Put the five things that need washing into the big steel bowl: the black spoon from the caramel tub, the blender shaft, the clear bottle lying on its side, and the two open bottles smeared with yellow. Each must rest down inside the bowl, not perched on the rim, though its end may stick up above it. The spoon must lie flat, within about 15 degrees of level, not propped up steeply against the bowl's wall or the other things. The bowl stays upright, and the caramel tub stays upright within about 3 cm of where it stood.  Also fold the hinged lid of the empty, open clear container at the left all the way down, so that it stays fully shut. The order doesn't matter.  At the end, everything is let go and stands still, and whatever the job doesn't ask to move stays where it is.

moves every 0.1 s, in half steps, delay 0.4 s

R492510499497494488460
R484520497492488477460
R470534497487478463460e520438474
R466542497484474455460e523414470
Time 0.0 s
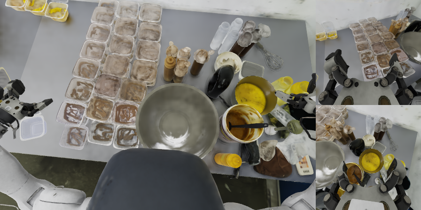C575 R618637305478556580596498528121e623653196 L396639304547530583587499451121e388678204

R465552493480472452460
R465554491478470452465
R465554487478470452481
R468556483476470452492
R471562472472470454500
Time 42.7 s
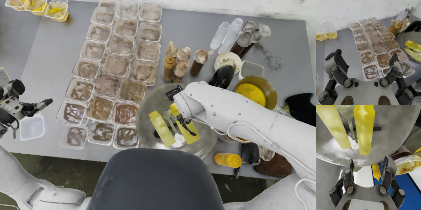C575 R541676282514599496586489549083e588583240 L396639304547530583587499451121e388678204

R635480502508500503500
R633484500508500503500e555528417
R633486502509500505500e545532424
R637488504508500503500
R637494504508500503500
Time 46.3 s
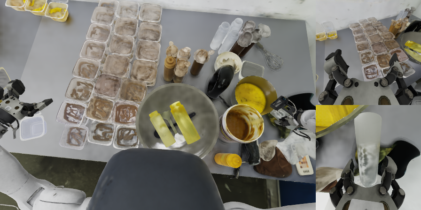C575 R662714291506596527577479560083e624618212 L396639304547530583587499451121e388678204

R500500500500500502460
R502500498500500500460
R500500500500500500460
R498500500500500500460
R498500498500500500460
R509488505500502500490
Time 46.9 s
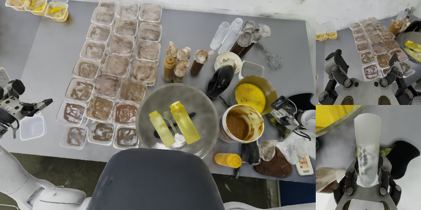C575 R662713291506596527578479559058e624618212 L396639304547530583587499451121e388678204

R519478510
R528466518500506498490
R526460522502510498490
R533438535504516498490
R540422547504522500490
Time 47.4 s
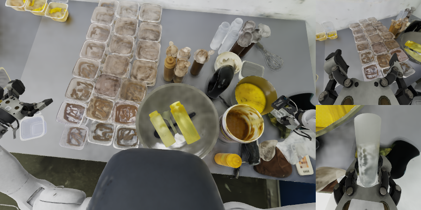C575 R662713292505596527578479559057e624618212 L396639304547530583587499451121e388678204

R529404554504526500490
R511402549504526500490
R487418537506518501490
R476436524504512502490
R481468510e505496486
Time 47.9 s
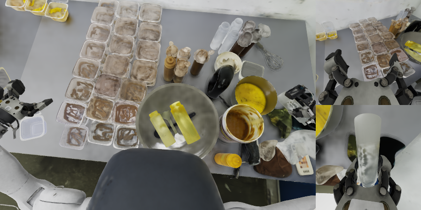C575 R670698299509596528586479546057e622614219 L396639304547530583587499451121e388678204

R493486507e505504489
hold
hold
hold
hold
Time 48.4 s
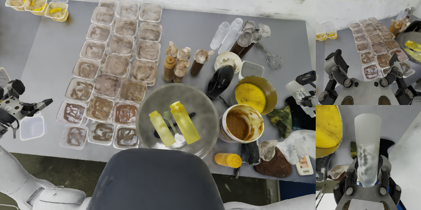C575 R668683305512595528591478535057e620610222 L396639304547530583587499451121e388678204

R486488499500500502490
R474478498502502504490
R440458499503502508490
R415446496501504512490
R389440498501502512490
R379444495499500512490
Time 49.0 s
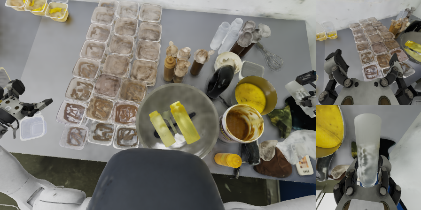C575 R667682305511595528592479534057e620609220 L396639304547530583587499451121e388678204

R369454492499498512490e509502463
R371460492499498512490e507506471
R367468490499496512490
R368472488497496510490
R366476488495494509490
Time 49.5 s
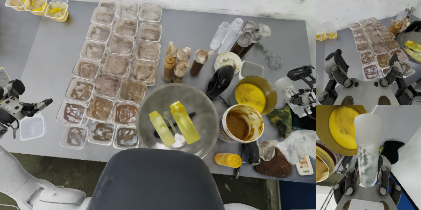C575 R643671303503596526595488530057e622605211 L396639304547530583587499451121e388678204

R366478488495494509490
R366484488497494506490
R368490488497494506490
R366498488495494509490
R366504486495494509490
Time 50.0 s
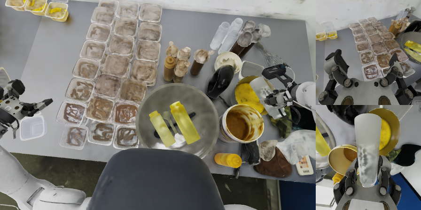C575 R611664300493597523595499531057e622604207 L396639304547530583587499451121e388678204

R368516484497492506490
R370524482497490506490
R378548481499490510490
R384564482501490512490e492518547
R410594482499490512490e504542544
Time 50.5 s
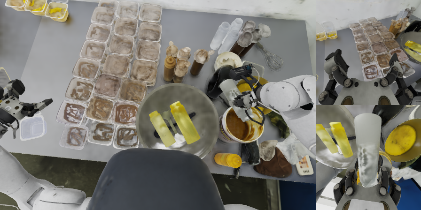C575 R578663297485597520594508533057e618598213 L396639304547530583587499451121e388678204

R432614484501490514490
R465628485501496512490
R485628485499496510490
R497598488496498504490
R501570492e503538516
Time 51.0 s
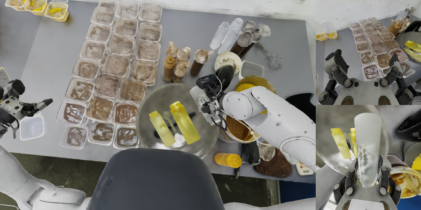C575 R551678295474594520590516540057e616600222 L396639304547530583587499451121e388678204

R500544500e503530512
R498536498
R500520500
R500508500
hold
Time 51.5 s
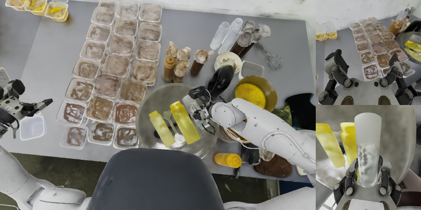C575 R547701293469593520588521542057e617610228 L396639304547530583587499451121e388678204

hold
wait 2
R500500498500500500514 L492502525495504511464
R500498498500500500512 L484504548488506523464
R500498500500500500510 L473504579481510538476e404386531
R500496500 L467506597478514546494e393344538
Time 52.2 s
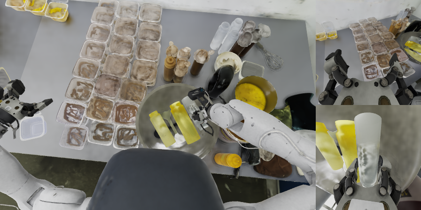C575 R547704293468593520588521542057e617612229 L396639304547530583587499451121e386676205

R500496500 L457514596472518549500
R500496500 L448516591472520549500
R504482496 L437512576474522545500
R506466495 L425518559474524545500
R508438495 L408534530480522548500
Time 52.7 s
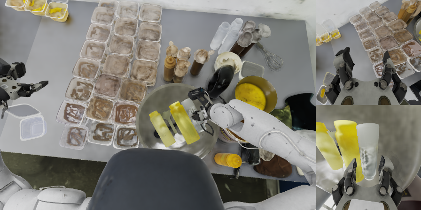C575 R547704293468593520588521542067e617612229 L391640321543553573580515442086e372653212

R510418495 L404554507487520553500
R508402499 L398574463497518555500e554372497
R508396499e515496463 L390582434508518562500e519436446
R506392501e511498469 L389588404502518548500e495482428
R504394502 L411576400494516525500
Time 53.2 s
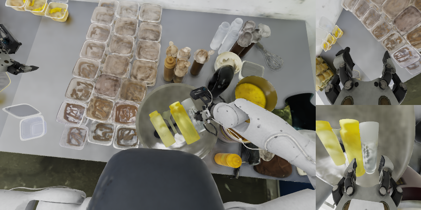C575 R549696292469593519588521542067e618610225 L377644337532577556558531424085e368602223

R504408504 L412558412485514511500
R507420505 L412554414478514506500
R504454504 L408556414478510504500e506494524
R500482504 L414562411478508502500e509490535
L429566424478506504500
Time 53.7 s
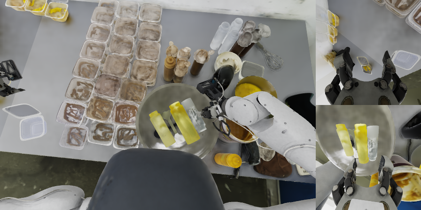C575 R551672290468593519588521542067e620607218 L353662320512585552531547417085e372590216

L451562448486504503500
L480538476494502501500
L493516491e501500510
Le505494508
hold
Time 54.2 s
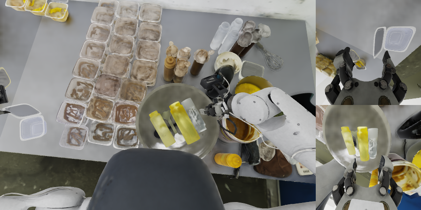C575 R551665291468593520588521542067e620605217 L335676301513592536521533408085e372591219

hold
hold
hold
L505522506500500500460
L511546509500500500460
